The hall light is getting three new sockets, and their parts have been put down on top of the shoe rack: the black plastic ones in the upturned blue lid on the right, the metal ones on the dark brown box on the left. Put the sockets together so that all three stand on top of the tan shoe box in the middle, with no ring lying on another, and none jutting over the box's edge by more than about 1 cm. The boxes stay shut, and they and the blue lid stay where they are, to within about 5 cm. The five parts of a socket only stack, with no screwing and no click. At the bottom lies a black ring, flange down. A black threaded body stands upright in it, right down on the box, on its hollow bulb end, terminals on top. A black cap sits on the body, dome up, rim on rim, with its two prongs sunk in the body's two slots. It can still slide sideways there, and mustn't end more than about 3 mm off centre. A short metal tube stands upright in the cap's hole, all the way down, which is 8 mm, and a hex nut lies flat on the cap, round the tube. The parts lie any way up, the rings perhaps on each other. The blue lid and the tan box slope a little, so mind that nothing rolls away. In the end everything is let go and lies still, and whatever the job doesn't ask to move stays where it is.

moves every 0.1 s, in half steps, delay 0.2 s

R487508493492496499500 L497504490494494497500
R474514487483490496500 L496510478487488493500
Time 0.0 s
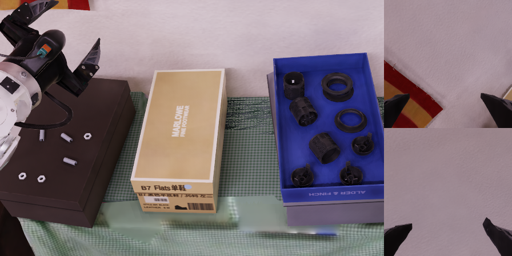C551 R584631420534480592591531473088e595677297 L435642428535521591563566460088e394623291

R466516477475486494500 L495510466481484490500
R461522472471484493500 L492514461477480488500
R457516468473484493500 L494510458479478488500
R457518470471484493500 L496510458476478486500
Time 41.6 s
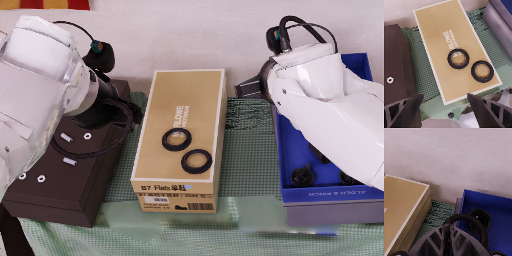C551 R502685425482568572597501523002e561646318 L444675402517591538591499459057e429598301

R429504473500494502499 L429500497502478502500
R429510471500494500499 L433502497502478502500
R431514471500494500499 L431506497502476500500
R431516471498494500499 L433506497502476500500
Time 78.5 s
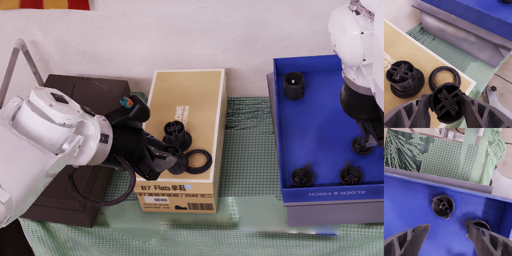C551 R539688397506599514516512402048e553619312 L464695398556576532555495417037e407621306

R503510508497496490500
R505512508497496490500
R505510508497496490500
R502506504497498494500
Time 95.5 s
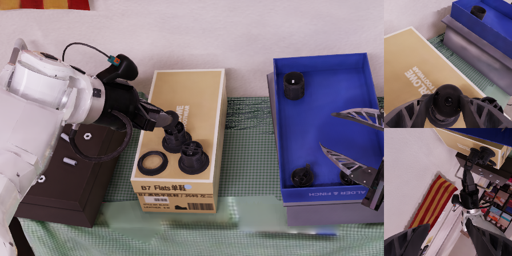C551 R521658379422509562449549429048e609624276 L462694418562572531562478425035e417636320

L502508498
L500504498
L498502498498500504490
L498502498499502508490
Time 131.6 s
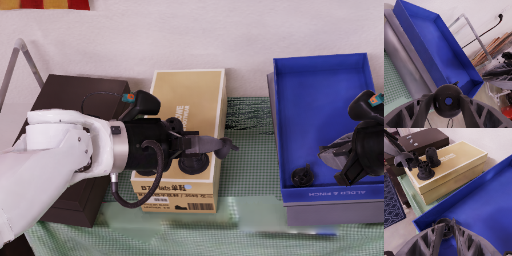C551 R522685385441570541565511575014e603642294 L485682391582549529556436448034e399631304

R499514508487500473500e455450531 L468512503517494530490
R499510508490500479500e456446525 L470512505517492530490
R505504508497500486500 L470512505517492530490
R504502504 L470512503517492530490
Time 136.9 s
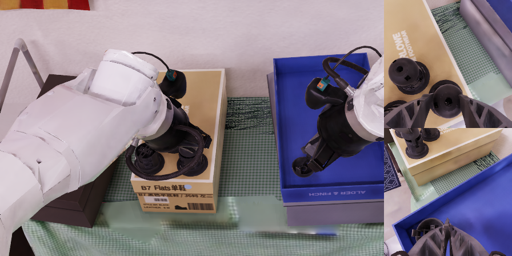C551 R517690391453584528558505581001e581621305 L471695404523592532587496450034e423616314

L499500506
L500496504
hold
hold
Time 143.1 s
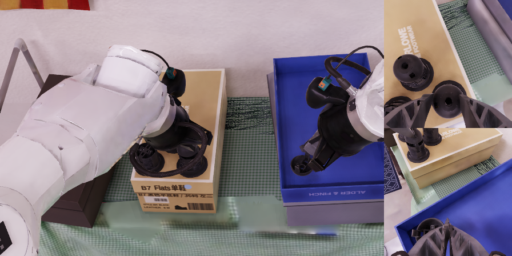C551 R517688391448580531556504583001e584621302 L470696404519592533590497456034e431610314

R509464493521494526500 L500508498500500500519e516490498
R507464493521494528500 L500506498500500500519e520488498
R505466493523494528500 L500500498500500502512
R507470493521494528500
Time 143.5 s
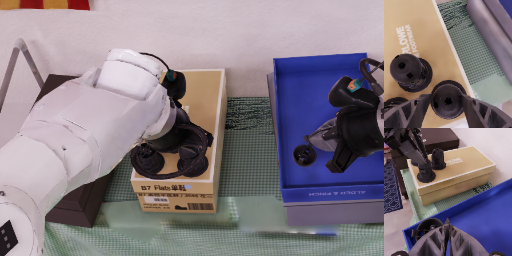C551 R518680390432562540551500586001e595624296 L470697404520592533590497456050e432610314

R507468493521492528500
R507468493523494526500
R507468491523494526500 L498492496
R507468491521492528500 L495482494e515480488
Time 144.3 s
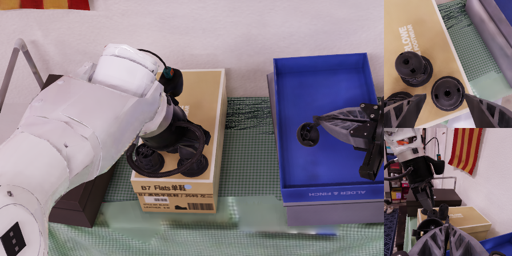C551 R520665387411514544543488590001e606636289 L470691402521592532590495456051e433606311

R506470497521494528500e505542506 L515476490493500471500e479502494
R506478497521494528500e499544512 L523480492492500465500e482506498
R496500502523494528500 L517486492490500465500
R483520508521494526500 L519488492490500465500
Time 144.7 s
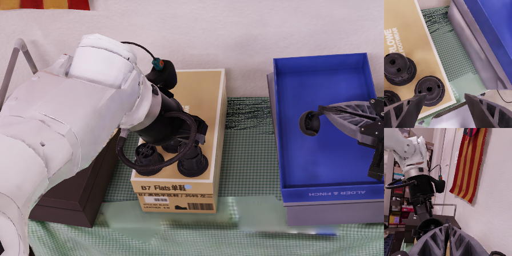C551 R521657386409488539541482589001e606644291 L475686399540588526586474456051e429606310

R475538509514494521500 L521492490490500465500
R475540509514494517500 L523490490490500465500
R484526506507498509500 L523488492490500465500e485520508
R494512505e496526502 L523488492490500463500e489520509
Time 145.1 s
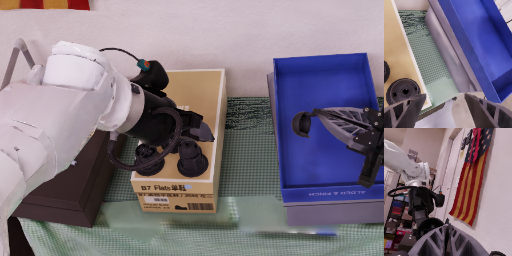C551 R517662387411468532540475588001e602652296 L479683396561576520576450458051e424610311

Re504520496 L519492490489500467500
R504498502 L519494490489500467500
L523492492490500465500
L521492492490500463500
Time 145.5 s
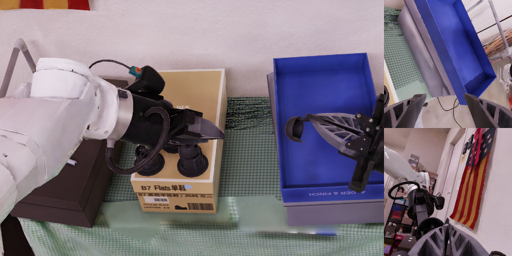C551 R516663388411467532541475588001e600657298 L485680394579559514559429462051e420615312

L521490490488500465500
L521490490488500465500
Re502516496 L523490490488500465500
Re502518496 L521494490488500465500e499530514
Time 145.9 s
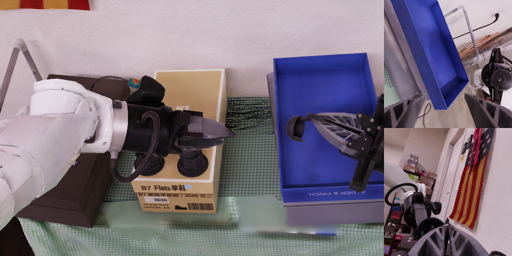C551 R516663388411467532541476588001e601657297 L490677391592537509538414467051e417622315

L523492490490500465500e502530516
L523496490489500467500
L525494487488502465500
L523494488488502465500
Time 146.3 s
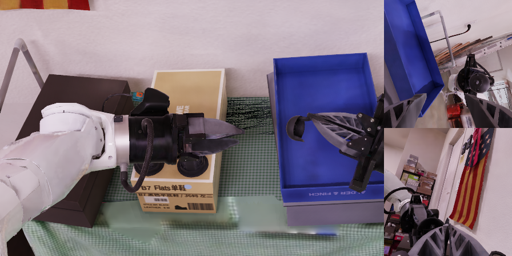C551 R516664388411467532541476588001e601659297 L495674389599513507514405474051e416629317

L523494490488500465500
L521494490491500467500
Re500516498 L513500493494500481500
Re500516498 L511500493494500484500
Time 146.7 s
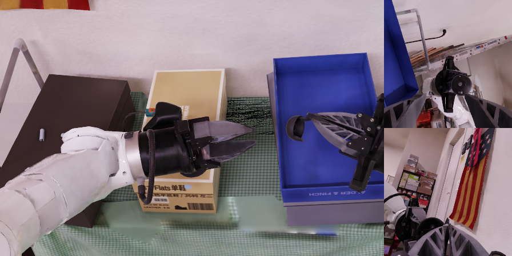C551 R516663388411467532541476588001e601659297 L500671387599488506489403480051e416636320

L514492495494500481500e490536503
L515498492492502481500e490544503
L508500495494500484500
L508500495494500484500
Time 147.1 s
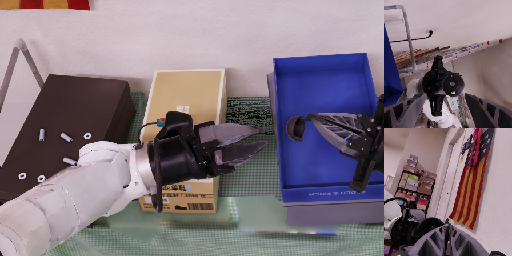C551 R516664388411467532541476588001e601661296 L503670385597476506477404485051e416641321

L510494495494500483500
L512498495495500486500e496534500
L510500497497500494500e492526499
hold
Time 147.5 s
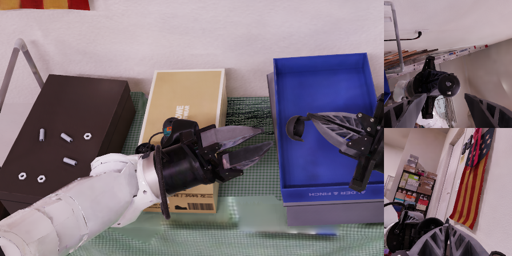C551 R516663388411467532541476588001e601661296 L505669384594466507467406488051e416646321

L498504502
L500502500
hold
hold
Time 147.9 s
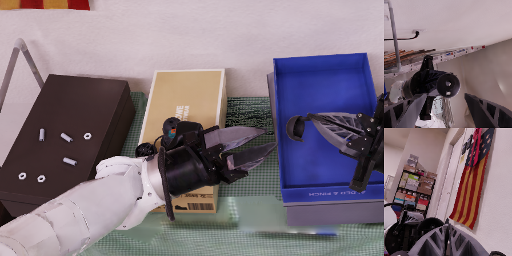C551 R516663388411467532541476588001e601661296 L505669384594465508466407488051e415648321

hold
L510498501
L520494502500500498500
L530488499
L532490499
L526490497e500514502
L522490498e498518500
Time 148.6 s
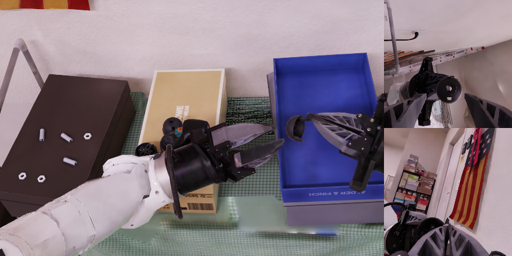C551 R516663388411467532541476588001e601661296 L509668385593465508466407489051e416649322

L512492501
L512496501
L514494501
L516494498
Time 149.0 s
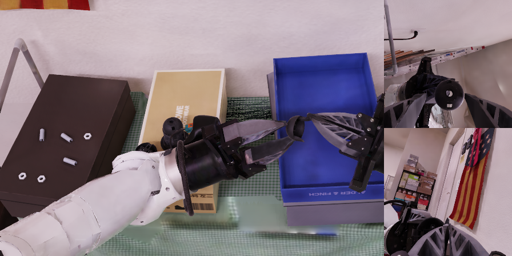C551 R516663388411467532541476588001e601661296 L512666385593465508466407488051e417650322

L516494498
L510496499500502498473e500510500
L506496499500502498473e498510500
L500500502500500498485
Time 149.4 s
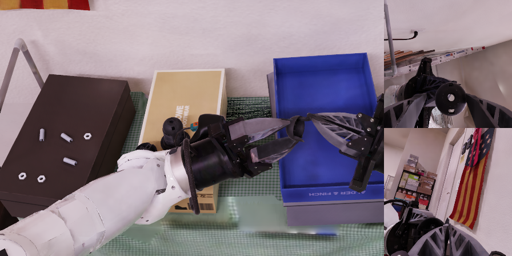C551 R516663388411467532541476588001e601661296 L515665385593464507465407489040e417650323

L500502500500498500490
L500502500500498500490
L498500502500500500490
hold
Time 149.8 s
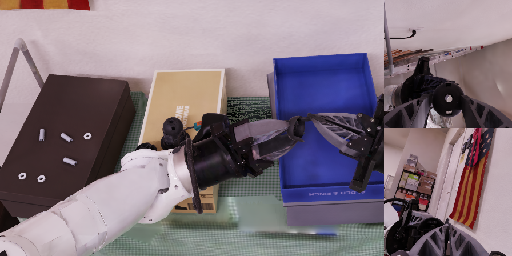C551 R516664388411467532541476588001e601661296 L515665385593464508465407489035e417651323

hold
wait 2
R500500500500498500515
R500500500500498500515
R500500500500500500510
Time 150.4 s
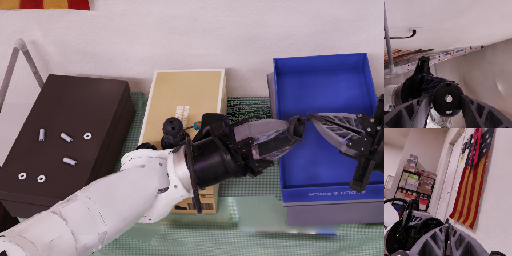C551 R516663388411467532541476588005e601661296 L515665385593464507465407489035e417651323

hold
hold
hold
hold
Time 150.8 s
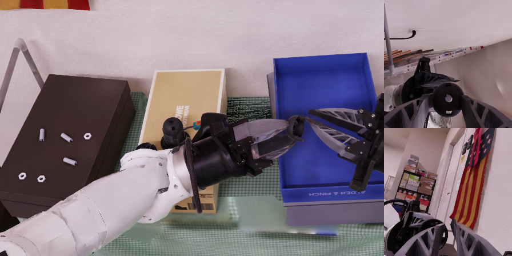C551 R516663388411467532540476588015e602661296 L515665385593464507465407489035e417651322

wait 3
R517506494 L486506497502500504490
R533512489 L470512499503500506490
R541520488498500498500 L456514504506498516490
R539522488495500494500 L455514509510498523490
R520524498489500487500 L453508511515496529490
R500524504484498480500 L457510512518496534490
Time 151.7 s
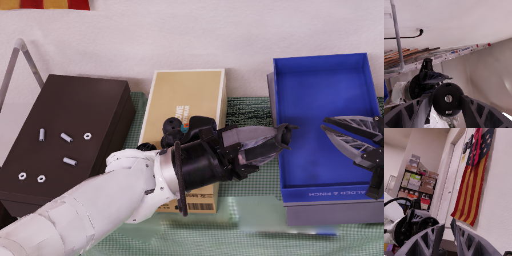C551 R524667385410469532540476589015e604661294 L508669385596473506475404485035e413649320

R483518508481498476500 L457506512518498534490
R479518512479498474500 L459504514518498534490
R477518510481496474500 L457506514518496534490
R475518511481496474500e491480513 L457504514517496532490
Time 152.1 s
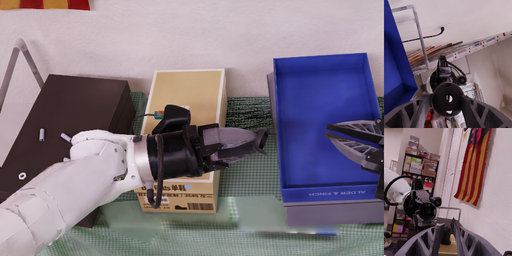C551 R522673387406490534535484592015e605657293 L500673386600499505500403474035e409642317

R475518513479498474500e488480515 L457506512515498533490
R475514513481498474500 L459506512516498535490
R475514513481498474500 L459506514518496534490
R475518513481496474500 L459504512518498534490
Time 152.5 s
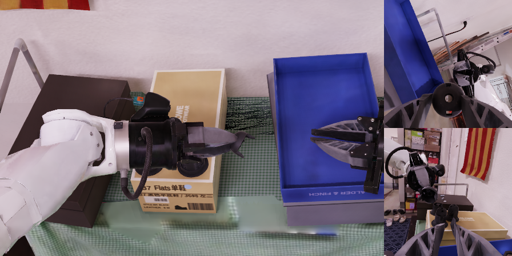C551 R517678389406514532531492595015e602652296 L492676389597523507524410464035e407636313

R479516510484496478500 L459506510518498534490e502456484
R483512510486498481500 L461504512518498534490e504452483
R490506505493500491500 L463506510518500536490
R494498503 L465504510518500534490
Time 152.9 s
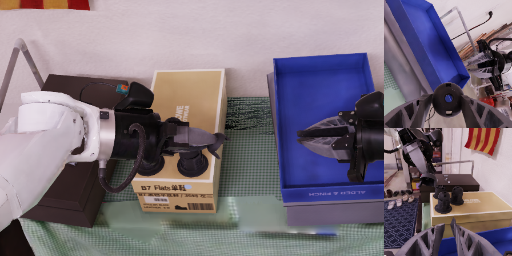C551 R513682391409533527529500596015e598648300 L482680391588546513547424454035e406629310

L463508510516498535490
L463506508516498535490
L465506508518500534490e512458483
L465506510518500534490e516456484
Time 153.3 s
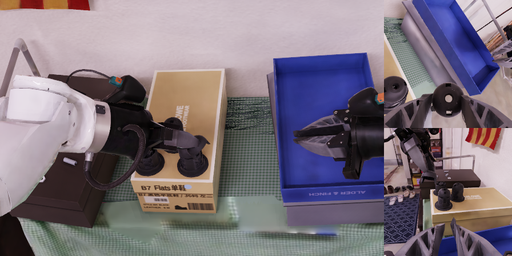C551 R513682391410534527528500596015e597647301 L474682393573565521565445447035e406622307

L461508510516500537490
L463506510516500535490
L463508510516500535490
L465506510518500534490
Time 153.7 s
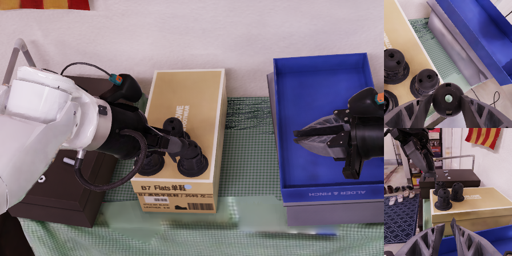C551 R513682392410534527529500596015e597646301 L466685395554579529576469443035e408615304

L465506510518500534490e521464486
L465508508516500535490e525462487
L463508510516498537490
L467506509516500535490
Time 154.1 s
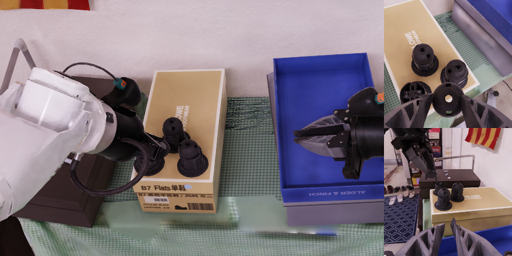C551 R513682392410534527529500596015e597646301 L457688397532586539581496441035e411610301

L480504504510500521490
L484502504508500515490
L480504504508500517490
L482504504508500517490
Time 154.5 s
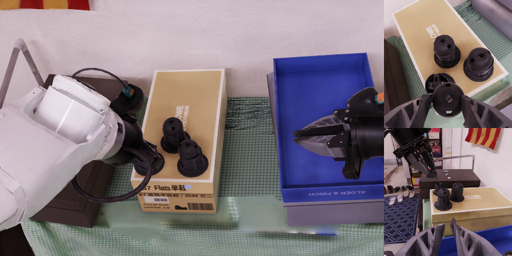C551 R513682392410534527529500596015e597646301 L451689399516587546581515443035e414606300

L486502503508500515490
L492500503505500510490
L492500503505500508490
L488500505505500512490
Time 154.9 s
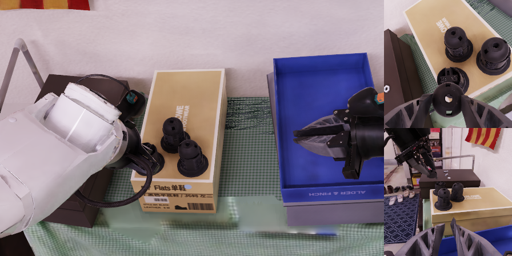C551 R513682392410534527529500596015e597646301 L448691399507586550579526444035e415605300

L486502505505500514490e518488500
L490500503505500512490
L494498501503500506490
hold
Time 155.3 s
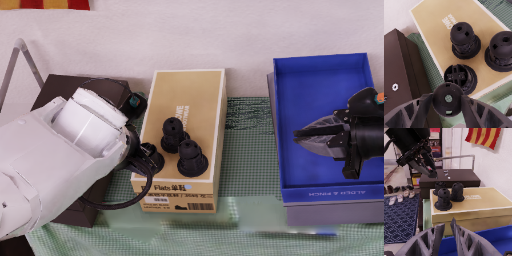C551 R513682392410534527529500596015e597646301 L446691400500585553576534445035e417604300

hold
hold
hold
hold
hold
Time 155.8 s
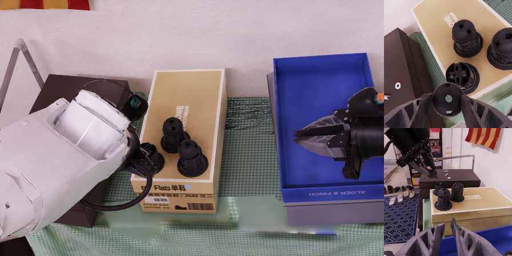C551 R513682392410534527529500596015e597646301 L446691400500585553576534445035e418603300

hold
L509502509
L516502516500496498490
L524506522500494498490
L525508524500494498490
L518508514
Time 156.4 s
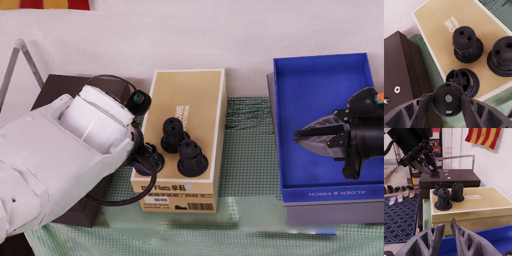C551 R513682392410534527529500596015e597646301 L448691403500584554578534447035e420604302

L511510511
L511512511500496500490
L509512507
L504512502
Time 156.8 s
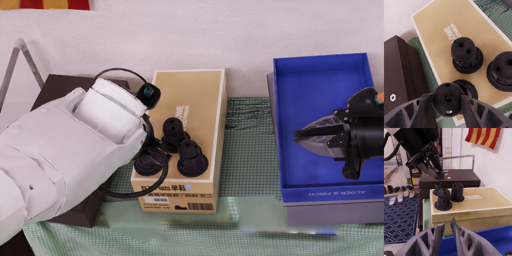C551 R513682392410534527529500596015e597646301 L451692406499584553580533450035e423605305

L502510500
L502510498
L504510498
L504508496
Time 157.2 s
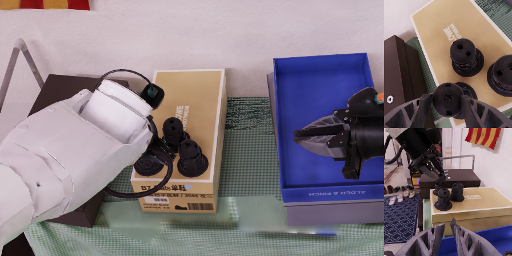C551 R513682392410534527529500596015e597646301 L451694406499584554580533450035e424605306

L506506495496500496490
L506504497495500492490
L502502500493500487490
L500504500488498481490
